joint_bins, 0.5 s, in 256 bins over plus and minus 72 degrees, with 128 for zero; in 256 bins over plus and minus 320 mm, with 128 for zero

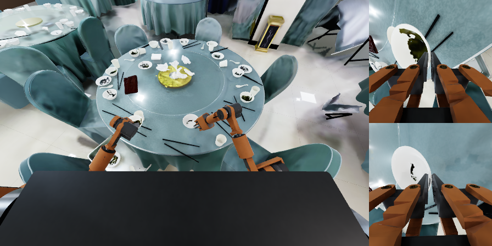R joints 126 -92 -111 -82 17 91 81, 494 -85 99, 36 25 -90, -75 -51 -43, 7. L joints -92 -91 127 -116 21 102 43, 473 324 100, 41 15 -90, -86 -27 -44, 6. Torso joints 27. Base. Camera 58 -1 823, 54 -1 -84, 0 -100 1

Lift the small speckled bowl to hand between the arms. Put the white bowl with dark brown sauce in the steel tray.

140 124 125 147 138 123 112 0 130 132 115 123 128 132 123 0 128 128 128 128
